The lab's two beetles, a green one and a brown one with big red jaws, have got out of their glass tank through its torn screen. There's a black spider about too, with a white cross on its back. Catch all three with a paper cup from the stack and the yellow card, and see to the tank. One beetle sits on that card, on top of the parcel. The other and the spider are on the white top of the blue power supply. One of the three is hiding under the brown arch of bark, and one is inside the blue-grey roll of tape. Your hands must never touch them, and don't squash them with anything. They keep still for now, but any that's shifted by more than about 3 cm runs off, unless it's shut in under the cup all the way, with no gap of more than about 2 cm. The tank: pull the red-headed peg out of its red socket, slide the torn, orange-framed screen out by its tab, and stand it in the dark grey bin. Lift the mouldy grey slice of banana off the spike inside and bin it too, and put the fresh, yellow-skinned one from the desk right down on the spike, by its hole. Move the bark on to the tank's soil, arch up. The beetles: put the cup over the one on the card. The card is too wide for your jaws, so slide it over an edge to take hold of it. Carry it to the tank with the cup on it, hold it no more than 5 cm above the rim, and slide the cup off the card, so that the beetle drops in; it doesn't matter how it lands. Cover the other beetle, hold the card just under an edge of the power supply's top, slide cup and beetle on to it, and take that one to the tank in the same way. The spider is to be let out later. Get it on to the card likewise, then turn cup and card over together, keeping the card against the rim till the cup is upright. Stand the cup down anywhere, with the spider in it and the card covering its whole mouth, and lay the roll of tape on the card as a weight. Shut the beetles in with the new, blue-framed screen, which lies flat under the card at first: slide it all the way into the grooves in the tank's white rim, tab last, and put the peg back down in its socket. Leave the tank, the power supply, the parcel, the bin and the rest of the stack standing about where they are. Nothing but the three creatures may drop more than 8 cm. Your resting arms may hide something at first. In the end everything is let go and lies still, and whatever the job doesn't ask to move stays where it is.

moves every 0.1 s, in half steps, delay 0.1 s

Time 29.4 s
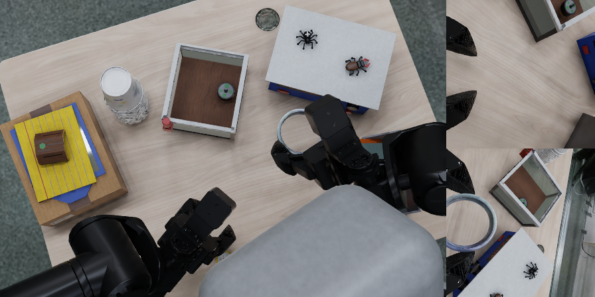C581 R530775302470582549585500552079e628685276 L497797266531588535575500433052e413695214

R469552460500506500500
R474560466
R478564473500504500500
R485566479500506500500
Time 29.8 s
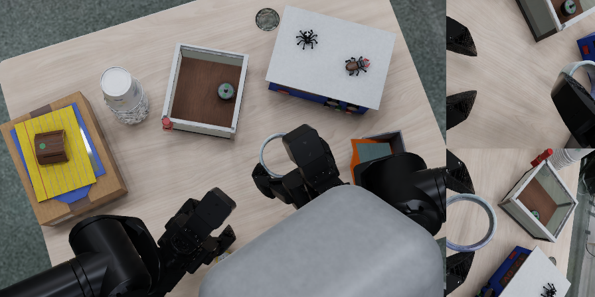C581 R524785294471582550587500549079e620695273 L497797266531588535575500433052e413695214

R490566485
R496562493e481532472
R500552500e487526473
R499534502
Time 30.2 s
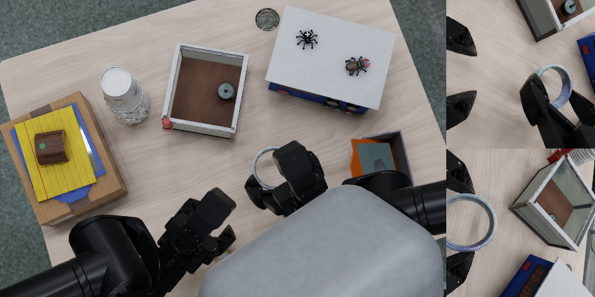C581 R522799290472582550587500548079e615703269 L497797266531588535575500433052e413695214

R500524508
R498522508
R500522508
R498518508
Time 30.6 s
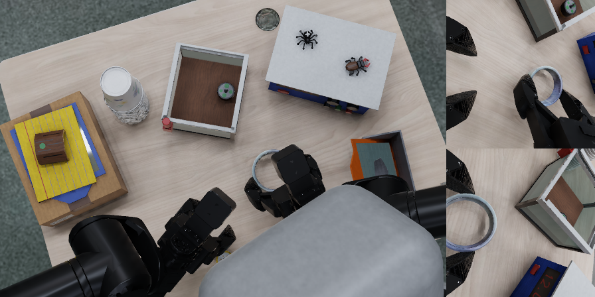C581 R522804290472582550588500548079e613705267 L497797266531588535575500433052e413695214

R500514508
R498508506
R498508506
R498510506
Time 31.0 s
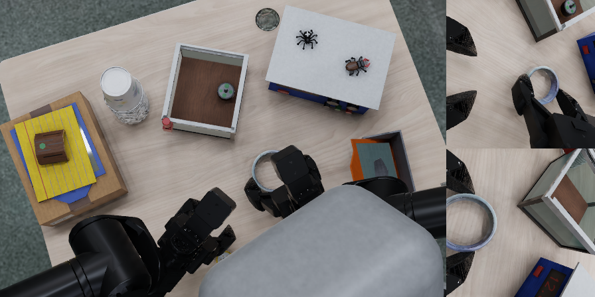C581 R522807290473582550588500548079e612706266 L497797266531588535575500433052e413695214

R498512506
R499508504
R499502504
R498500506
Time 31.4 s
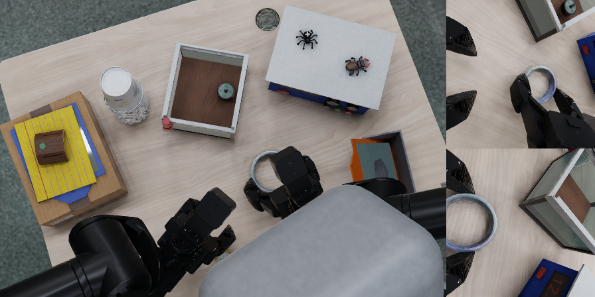C581 R522809290473582550588500548079e611707266 L497797266531588535575500433052e413695214

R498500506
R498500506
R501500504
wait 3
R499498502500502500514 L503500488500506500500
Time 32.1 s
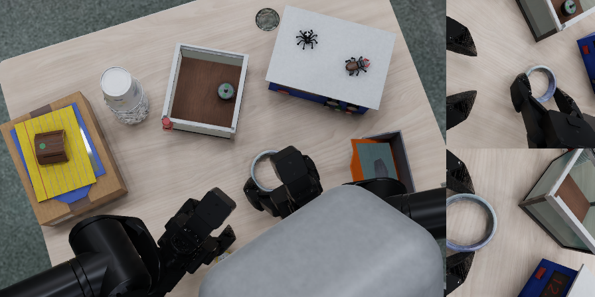C581 R521809291472582551588500548079e611707266 L497797266531588535575500433052e413695214

R499498502500502500513 L507500475500512500500
R500500500500500500511 L515498454500518500500
R501500498500500500505 L519498445500522500500
R500480500 L522498435499526498500
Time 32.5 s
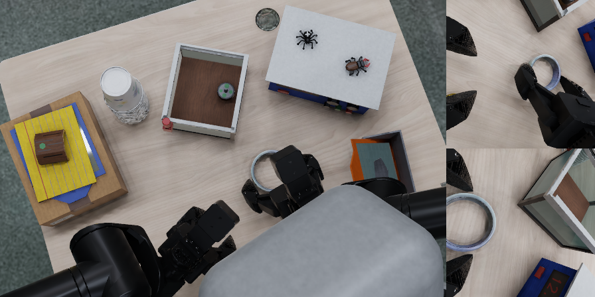C581 R521809291472582551588500547092e612706266 L499798258535588531567501425052e412694212

R500460500 L521498437499526498500
R496440507499496498494 L515498454500518500500
R494430513497494495494 L511496468500512500500
R491434518499494498488 L508496479500508500500
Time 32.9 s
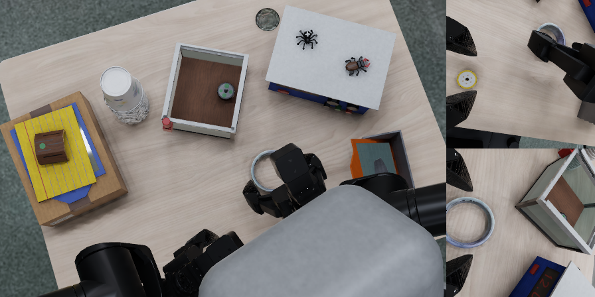C581 R522801290474583549587499549090e614704268 L502798249539588527557500418052e411693211

R484440527495484495488 L505498491e500504492
R482442536491476487488e499464548
R480450542498484493488e497476534 L502496501
R478454544497482495488
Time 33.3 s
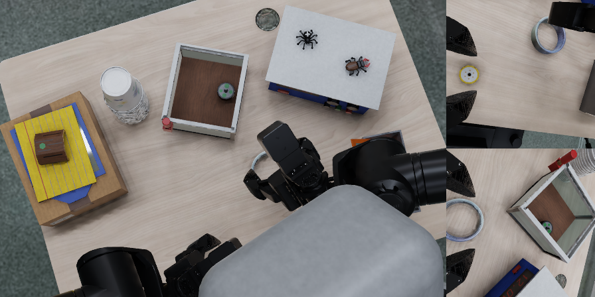C581 R519790295474587542581496559076e614697276 L502798247539588526555500416052e411694210

R482460535491472487488
R469448560494470490488
R465454561494468490488
R468464557494468490488
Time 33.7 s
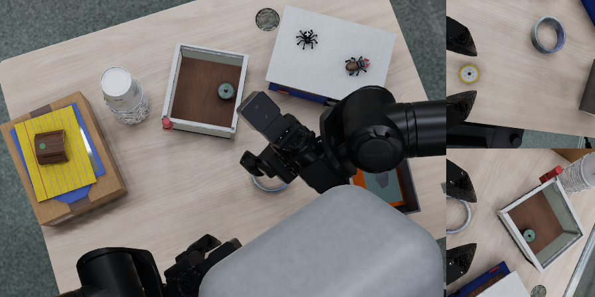C581 R515783301474592530567495574061e610691286 L502798247540588526554500416052e411693210

R466468557494468492488
R468476556494468490491
R468480557494468490494
R468490556493468488500
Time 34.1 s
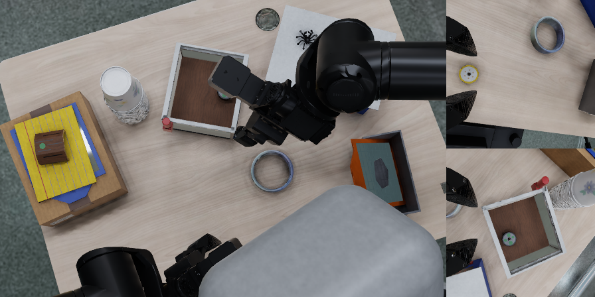C581 R509778310474595517546496589048e599684296 L502798247540588526554500416052e411693210

R473498555494472486500e417474531
R481498538498482491500e444486516
R484502529498488493500
R489508526496488491500
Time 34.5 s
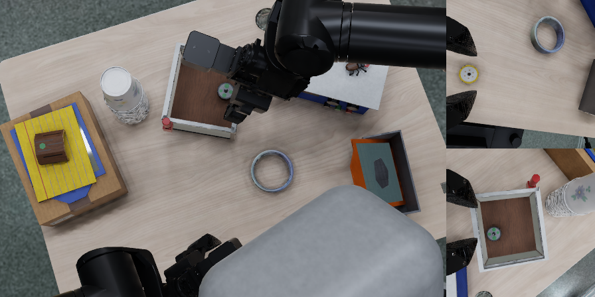C581 R504778318479597509529498596046e585679302 L502798247540588526554500416052e411693210

R488508528498488491500
R494508523498490491500
R498506516498494493500
R496506513499494496500
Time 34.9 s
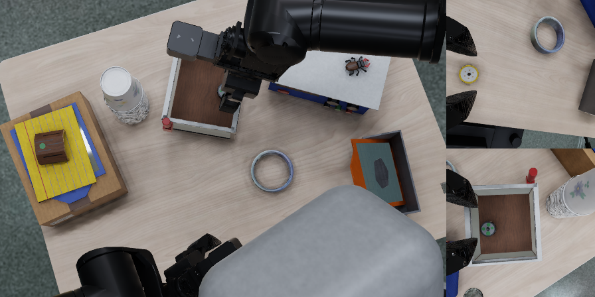C581 R501779322483599504522499598046e576676303 L502798247540588526554500416052e411693210

R498506516499494496500
R494506513500494494500
R494504515500494494500
R497504510499496496500
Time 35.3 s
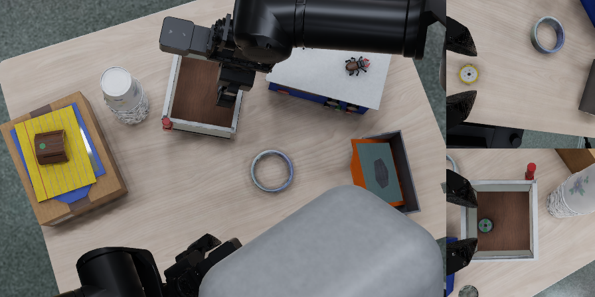C581 R500781324486599502518500598046e571674304 L502798247540588526554500416052e411693210

R502502509
R503500505
R501500502
hold
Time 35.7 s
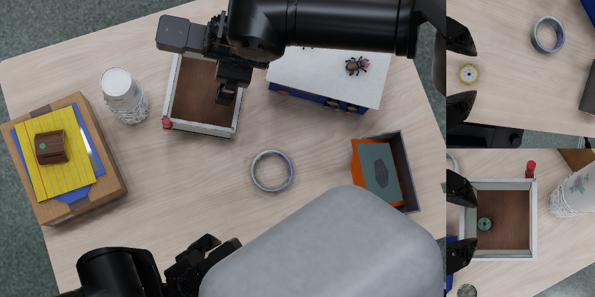C581 R500781326488599502517500599046e568674304 L502798247540588526554500416052e411693210

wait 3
R498520499
R496542501
R502556494 L499516498
R504554495 L497526495
R504538495 L496526491
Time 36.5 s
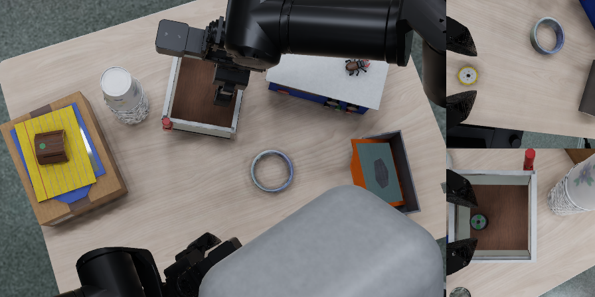C581 R499788326487599503517500599046e566676302 L502799248540588526554501416052e411694210

R504530495 L498524491
R503528497 L500524494
R503528497 L500524494
R503522497 L502520494
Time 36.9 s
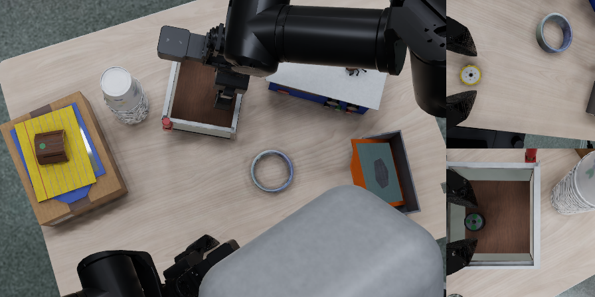C581 R499795326488599502517500599046e564680300 L501804247539588526554500416052e412695210

R501514496e500518492 L501514496
R501514496e503518490 L501512496
R498516493 L501512496
R499516496 L501514496
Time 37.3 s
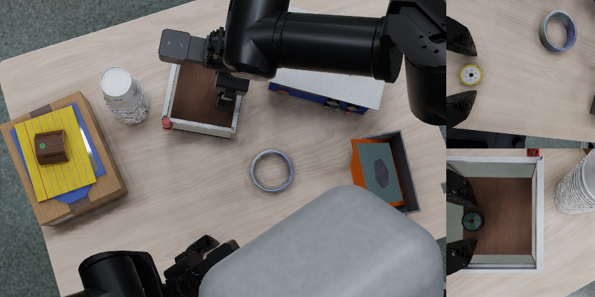C581 R500798326488599503517499599046e563682299 L501806247539588526554500416052e413696210

R501514496 L502514494
R501510496500500500494 L501508496498500499494
R501506496500500500494 L501504496498500499494
R501502496500500500488 L501502498500500500488
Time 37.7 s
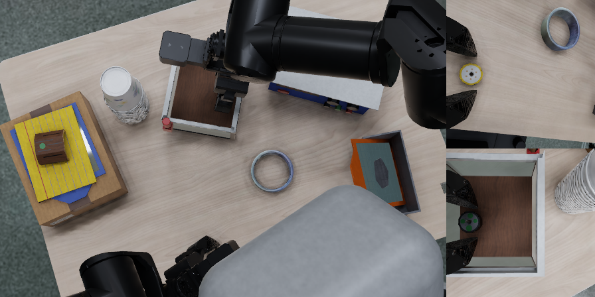C581 R499799326488599502517500599043e563683298 L501807246540588525554500416050e413697210

R501502498500500500488 L501502498500500500488
R501502496498500499488 L501502498500500500488
R501502496498500499488 L500502500500500500488
R501500498500500500488 L500502500500500500488
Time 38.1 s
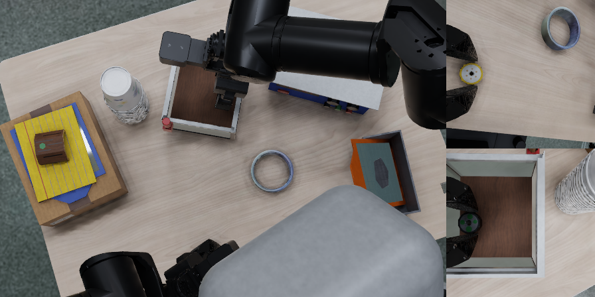C581 R499800326488599502517500599033e563683298 L501808246540588525554500416035e413697210

R501500498500500500494 L500500500500500500488
R501502498500500500494 L501500498500500500489
R502500499500500500494 L500500500500500500494
R501500498500500500504 L500500500500500500494
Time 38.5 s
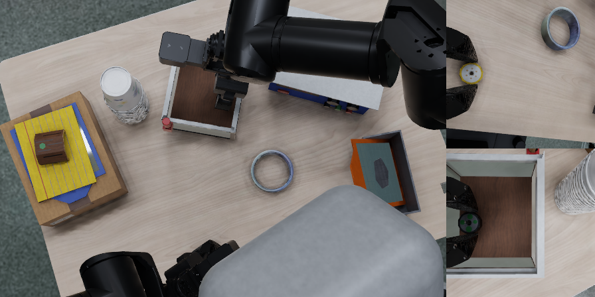C581 R499800326488599502517500599033e563683298 L502808246540588525554500416033e413697210

L500500500500500500494
L500500500500500500504
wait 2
R500484500
R500468500
R497450503
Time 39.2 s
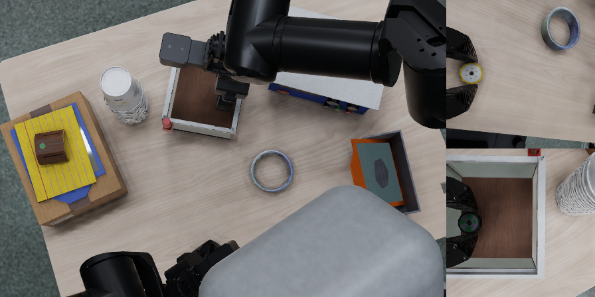C581 R500798325488599502517500599033e564682299 L502808246540588525554500416033e413697210

R496442505
R496420505
R494400507
R520406503501496504500
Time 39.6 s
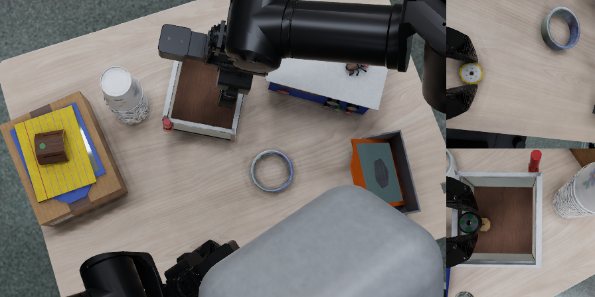C581 R501786324489599501517500599033e569677302 L502808246540588525554500416033e413697210

R551422497500492506500
R574454493501492502500
R565472489503490505500
R564484485501490504500
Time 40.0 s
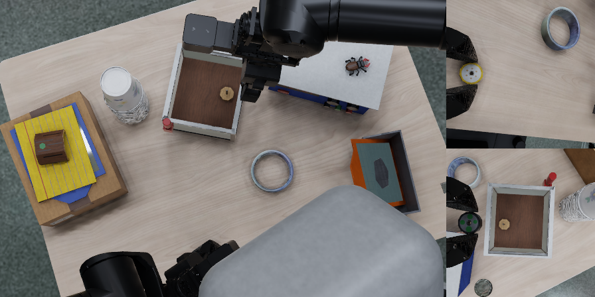C581 R511773323486599501512501599033e583671305 L502808246540588525554500416033e413697210

R546492492501494502500
R545492487501494502500
R553490481501492502500
R570492478501492502500
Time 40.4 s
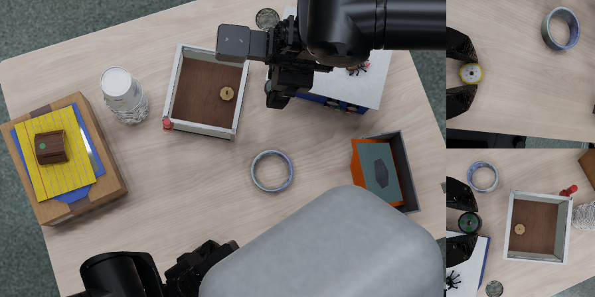C581 R522771319484599500507501600033e597668304 L502808246540588525554500416033e413697210

R542494484501494502500
R544496483499494502500
R552494477501490502500
R571498474501492502500
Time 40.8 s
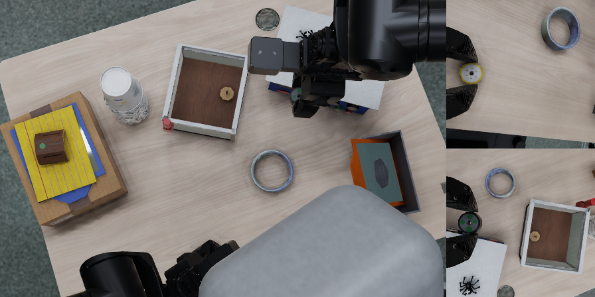C581 R533771315482598500502501600033e608665300 L502808246540588525554500416033e413697210

R543498481
R545498481500494500500
R551496475501490502500
R567498469499492502500e569488453
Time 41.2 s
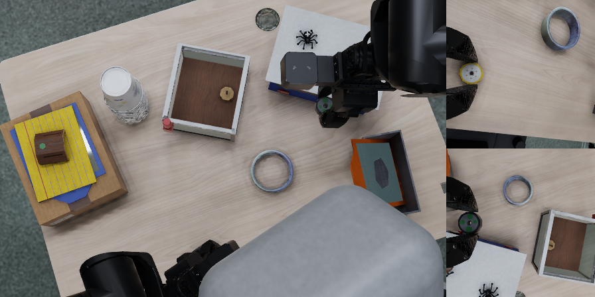C581 R544770311481598499497500600033e619662295 L502808246540588525554500416033e413697210

R543498479e545496465
R537498477499496504500
R547496472501492504500
R570502463499492502500
